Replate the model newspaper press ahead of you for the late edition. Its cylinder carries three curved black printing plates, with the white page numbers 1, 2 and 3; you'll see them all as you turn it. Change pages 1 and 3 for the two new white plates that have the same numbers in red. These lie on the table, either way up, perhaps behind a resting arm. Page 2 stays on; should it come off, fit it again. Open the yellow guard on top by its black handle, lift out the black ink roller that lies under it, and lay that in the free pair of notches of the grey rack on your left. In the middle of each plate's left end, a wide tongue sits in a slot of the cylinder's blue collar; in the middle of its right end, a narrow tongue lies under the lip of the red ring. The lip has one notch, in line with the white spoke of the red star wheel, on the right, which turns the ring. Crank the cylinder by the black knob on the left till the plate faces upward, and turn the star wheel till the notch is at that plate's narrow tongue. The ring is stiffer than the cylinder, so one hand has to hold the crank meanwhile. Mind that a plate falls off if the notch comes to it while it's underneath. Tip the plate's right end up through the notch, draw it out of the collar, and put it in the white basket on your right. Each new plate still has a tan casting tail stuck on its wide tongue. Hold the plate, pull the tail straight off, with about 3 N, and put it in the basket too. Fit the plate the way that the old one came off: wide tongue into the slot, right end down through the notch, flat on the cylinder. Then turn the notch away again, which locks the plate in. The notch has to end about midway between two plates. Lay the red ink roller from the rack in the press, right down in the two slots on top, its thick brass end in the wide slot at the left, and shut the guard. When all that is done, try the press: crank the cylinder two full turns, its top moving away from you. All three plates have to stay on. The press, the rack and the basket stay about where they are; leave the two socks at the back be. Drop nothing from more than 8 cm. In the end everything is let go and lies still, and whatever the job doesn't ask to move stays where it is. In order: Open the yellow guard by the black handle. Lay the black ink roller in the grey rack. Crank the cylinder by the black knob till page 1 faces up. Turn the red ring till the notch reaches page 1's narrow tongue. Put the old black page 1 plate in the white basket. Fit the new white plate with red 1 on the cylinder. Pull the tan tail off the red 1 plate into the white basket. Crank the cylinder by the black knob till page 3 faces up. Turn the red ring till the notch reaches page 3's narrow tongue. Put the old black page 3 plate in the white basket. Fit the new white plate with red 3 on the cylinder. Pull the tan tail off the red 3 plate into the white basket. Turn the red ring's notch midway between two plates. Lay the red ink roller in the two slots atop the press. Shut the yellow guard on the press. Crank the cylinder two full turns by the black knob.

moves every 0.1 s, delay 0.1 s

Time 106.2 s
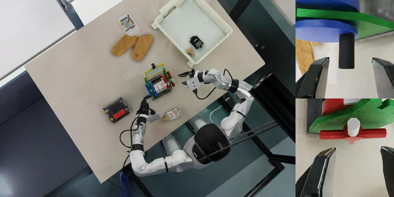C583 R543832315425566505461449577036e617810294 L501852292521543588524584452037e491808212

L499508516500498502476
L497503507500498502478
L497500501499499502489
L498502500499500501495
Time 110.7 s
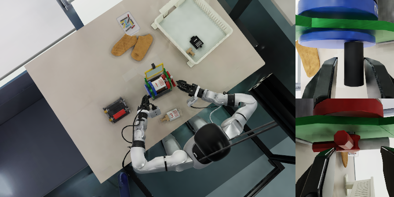C583 R539844310408513538493402517036e624826284 L501849296518544588523585453023e490808215

R484508506505500501473 L500500500500500500488
R495505503503500500475 L500500500500500500488
R501501502502500500488 L500500500500500500494
R500499502501500500495 L500500500500500500495
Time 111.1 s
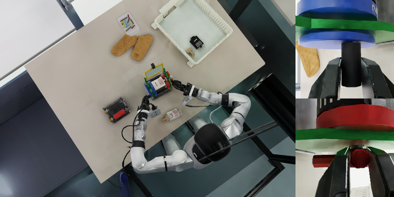C583 R534847311408510538494401512013e618831285 L501849296518544588523585452016e490808215

R500499502501500500495 L500500500500500500495
R500499502501501500495 L500500500500500500495
R500497502494501496490 L500502500500500500505
R500495502487501492490 L500503499
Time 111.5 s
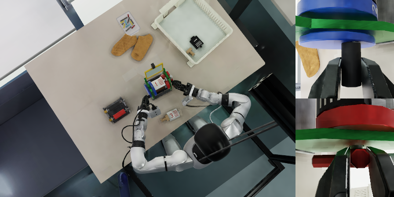C583 R534847311408510538494401512013e619830286 L501849296519544588523585453016e490808214

R500494502481500490490 L500505498
R500494503480500490490 L502506498
R500494503480501490490 L502508497
R500494504480501489490 L502509497
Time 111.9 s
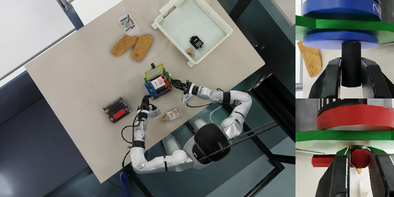C583 R534845312410528534483407532013e618827288 L501848296519542589523586454016e490808214

R500495504479501489490 L502509497
R500495504479501489490 L502509497
R499496504479501490490 L502509497
R500496504480501490490 L501509497
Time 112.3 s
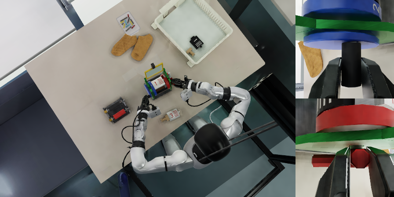C583 R533843313415547525472420553013e615823292 L501848296519542589523586455016e490808214

R500496504480501490490 L502509497
R499496504479501489490 L502509497
R499497505479501489490 L502509497
R499497505479501489490 L502509497
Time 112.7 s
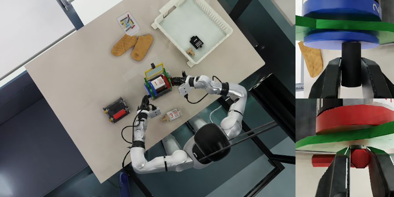C583 R533841314422561512463439570013e610820295 L501848296519542589523586455016e490808214

R499498504479501489490 L502509497
R499498504479501489490 L502508497
R499499504479501490490 L502508497
R499499504478501490490 L502508497
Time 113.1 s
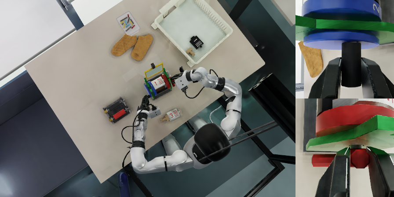C583 R532840316431572496457462582013e603816299 L501848296519541589523586455016e490808214

R500500503485501493490 L502508497
R501500501492501497490 L502508497
R501500500497501499490 L502506498
L502503500
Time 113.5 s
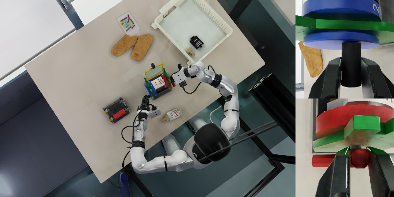C583 R531839317436575486455477586013e598814300 L501848296519541589523586455016e490808214

L502502500
L502502500
L501502500
L501502500
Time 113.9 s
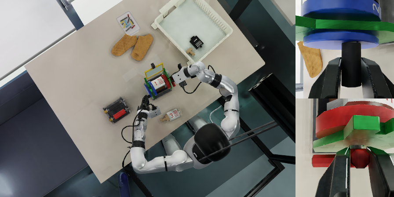C583 R531839317436575486455478587013e598814300 L501848296519542589523586454016e490808214

L502502500
L502502500
L502502500
L502502500
L501502500
L502502500
L502502500
L502502500
L501502500
L501502500
R500500500500500500522 L502502500
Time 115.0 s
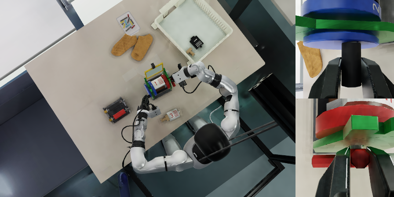C583 R531839317436575486456478587013e597814300 L501848297519543589522586454016e490808214

R500500500500500500522 L502502500
R499499501502499501515
R498498501
R498498501
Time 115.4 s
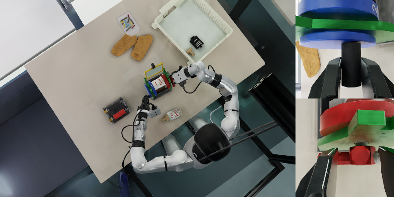C583 R532840316437576484456482588033e598813300 L501849296519544588523585453016e490808215

R497498501
R497498501
R504490502
R510482504
R514478503505499504500 L500504500500500498500
R514477501509499507500 L500508499500501497500
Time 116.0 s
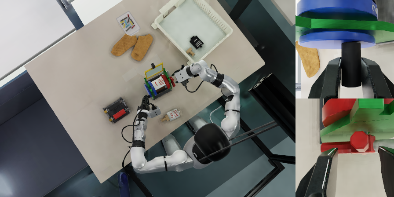C583 R536838317438577485456482588033e601812300 L501849296519544588523585452016e490808215

R509486497515498510500 L500510500
R502493495519498512500 L500510502
R497497493521497514500 L498512503
R496496494523497514500 L497511505
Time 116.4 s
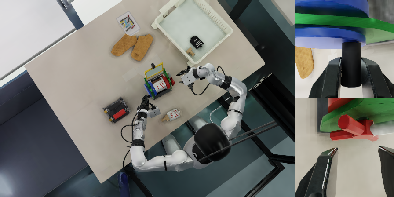C583 R541837316432573496458466584033e610813297 L501853297520544587525584452016e490811216

R496496494523498515500 L496510506
R496496495524498515500 L495509507
R497496495524498515500 L494507508
R497495495524498514500 L494506509
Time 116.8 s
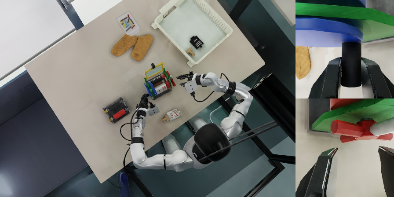C583 R542840314424564511463443574033e618816293 L499857300520544588525584452016e491814220

R497495494524498514500 L494504510
R498496493524498514500 L493503510
R498496493524497514500 L493500510
R499497491523497514500 L494498510
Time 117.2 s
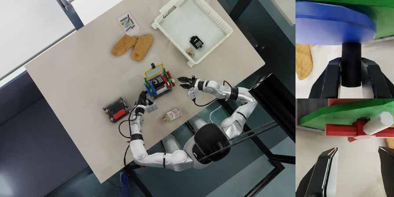C583 R543842312417549526472422557033e624819288 L497858304520543588524585453016e491815223

R499498491521497513500 L495496509
R499499491519497511500 L497496507
R497498491516497510500 L498496505
R498499490515497509505 L498496504
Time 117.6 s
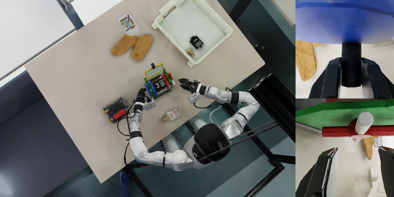C583 R544843311412532535482409537033e627822284 L495856307520543588524585453016e492816226

R500500491515497509505 L498496504
R501501491514497509500 L498495504
R499500492509497506500 L499496503
R498498492504498504500 L499497502
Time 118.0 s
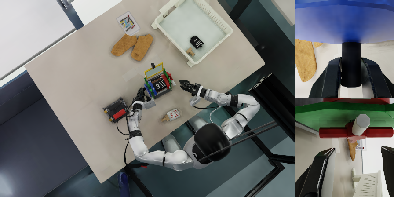C583 R544845310410519539489403522037e627824282 L495856308521544587524584452016e492816227

R498497493502498502500 L500497502
R498497494501498502500 L500497502
R498497493501497502500 L500498501501500500514
R498497493501497502500 L501499501501500500507
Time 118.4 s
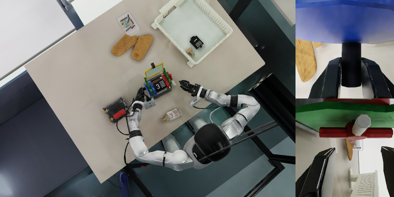C583 R544845310410518539490403520037e627825282 L495856308521544587524584452018e492816227

R498497494501498502500 L501498500
R498497494501498502500 L500498500
R498497494501498502500 L500497500
R498497493500497502500 L500497500
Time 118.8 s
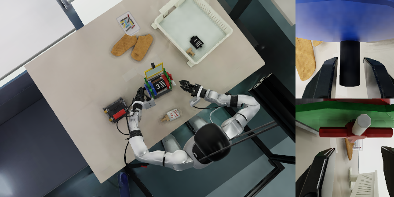C583 R544845310410518540489402519037e627825282 L495856308520544587525584452023e492816227

R498497493500497502500 L500497500
R498497493500497503500 L499497500
R498496494501498503500 L499497500
R498497495 L499497500
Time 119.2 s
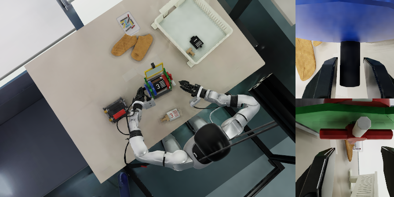C583 R544845309409517539489402519037e627825282 L495856308520544588525584452023e492816227

R499497495 L499498500
R498497494 L499498500
R498497494 L499498500
R498497494 L500498500
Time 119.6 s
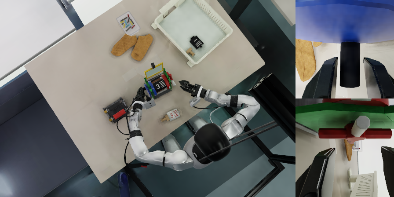C583 R544845310410517539490402519037e627825282 L495856308520544588525584452023e492816227

R498497494 L500498500
R498497494 L500498500
R498497494 L499498500
R498497494 L499498500
R498497494 L498498500
R499498494 L499498500
R499499496 L499498500
R499499498 L499498500
L498498500
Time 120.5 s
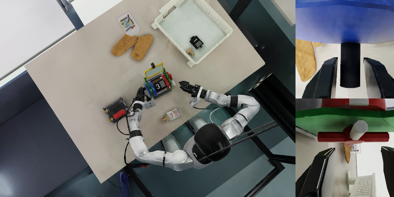C583 R544844309409515538491402518037e627825282 L495856308520544588525584452023e492816227

L498498500
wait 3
R490501503496500498500
R480501507492500496500
R475504511489501494494
R476509513488502492494
R486509509492502494472 L500500500500500500488
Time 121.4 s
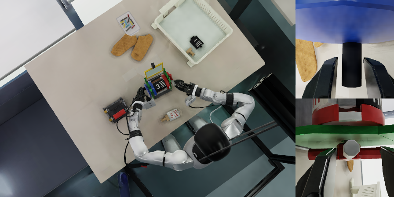C583 R536843310409520535488404525034e622828285 L495855308521544588524584452023e492816227

R496508506496502496475 L500500500500500500488
R502504504499502499488 L500500501500500500494
R501500504500502500495 L500499501500500500495
R501500504500501500495 L500499501500500500495
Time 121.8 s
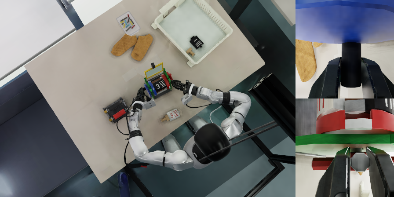C583 R533845311410526534485406531013e618829287 L495856308521544587524584452016e492816227

R501500504499501500495 L500499501500500500495
R501499505493502496490 L500498501500500500505
R501497506486502492490 L500496502
R500496506481502489490 L499494503
R500496506480502489490 L499492504
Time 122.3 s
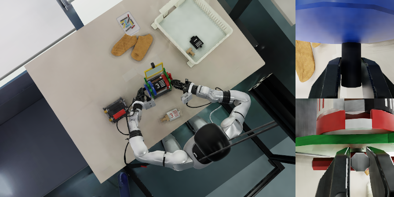C583 R533844311411534531480410540013e617828288 L495856308521545587524584451016e492816227

R501497506480502489490 L499492504
R501497506479502489490 L499491505
R501498506479502489490 L499491505
R501498506479502489490 L499491505503499500500
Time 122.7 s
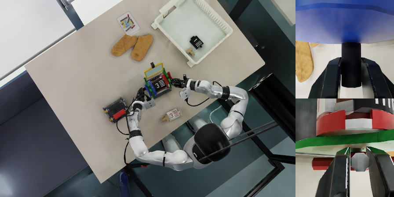C583 R532842312417551521469426559013e613824292 L495856307521546586524583449016e492815227

R501498506479501489490 L499491504503499500500
R501499506479501488490 L499491504503499500500
R501499506479501488490 L498491505503499500500
R501500506479502488490 L497491505503499500500
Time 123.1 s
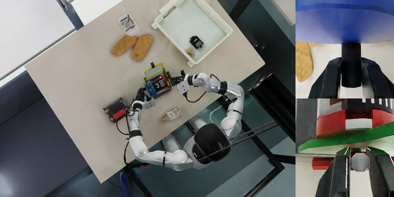C583 R531840314424565507461446575013e607820296 L495856307521547586524583449016e492815227

R501500506479502489490 L498491504503499500500
R501500506478502489490 L499491505503500500500
R501501506478502488490 L499491505503500500500
R501501506478502488490 L499491504503499500500
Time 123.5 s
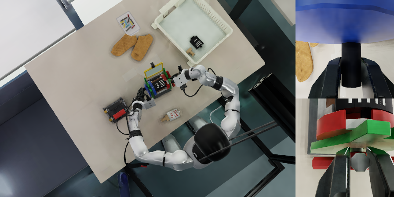C583 R531839316433573491456470585013e599816299 L495856308521547586524583449016e492815228

R502501505486502492490 L499491504504499500500
R502502503493502496490 L498491504504499500500
R503502502497501499490 L498495503504499500500
R503502502498501499490 L500498501503499500500
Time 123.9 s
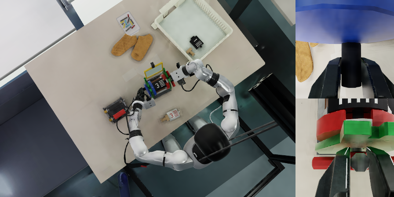C583 R530839317438576481455485588013e594813300 L495856308521547586524583449016e492815228

R502501501498501499522 L500498501503500500500
R502502501498501499522 L500498501
R502500501499501499515 L499498501
R500497501 L501498501
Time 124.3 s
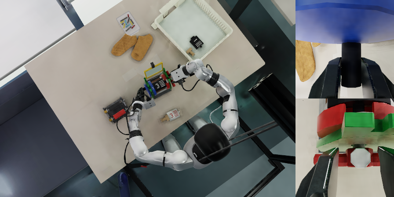C583 R531840317439577480455488589032e594813300 L495856308521545587524584451016e492815227

R500497501 L501498501
R499496501 L501498501
R499496501
R505489503 L501498501
R511481506
R509470499503501501500 L499499501
